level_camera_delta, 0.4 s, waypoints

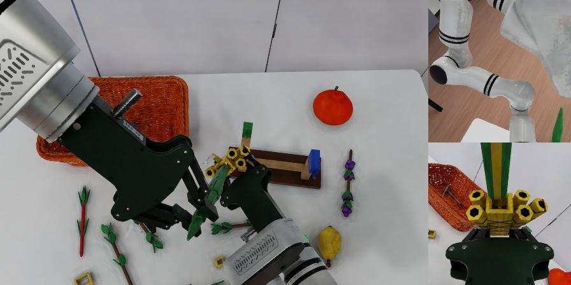R 24 569 292, -45 18 88, 74 -48 47, 24. L -15 347 124, 68 64 -36, -72 49 -49, 14. Camera 764, 0 87 50, 100 0 0

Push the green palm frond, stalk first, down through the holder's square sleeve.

R501501500500500500476 L509551539500500500486
